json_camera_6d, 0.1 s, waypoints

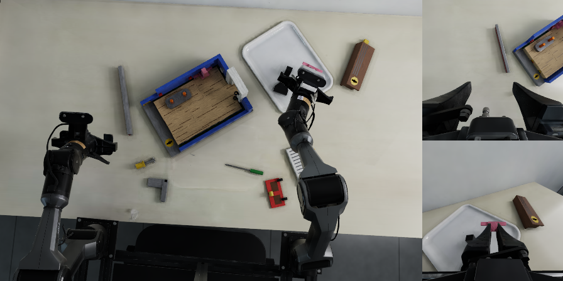R 294 -198 1269, 36 -71 61, 90 44 -3, 12. L -321 -9 1170, 4 -26 96, 100 8 -2, 88. Camera 1315, 0 -14 -99
{"right": {"position": [0.294, -0.198, 1.269], "rotation": [0.249, -0.555, -0.793, 0.898, 0.439, -0.026], "gripper": 0.012}, "left": {"position": [-0.321, -0.009, 1.170], "rotation": [0.073, -0.961, -0.265, 0.997, 0.081, -0.020], "gripper": 0.088}}

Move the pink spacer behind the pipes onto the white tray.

{"right": {"position": [0.296, -0.186, 1.306], "rotation": [0.238, -0.568, -0.788, 0.894, 0.444, -0.050], "gripper": 0.000}, "left": {"position": [-0.321, -0.009, 1.170], "rotation": [0.076, -0.962, -0.261, 0.996, 0.083, -0.016], "gripper": 0.088}}
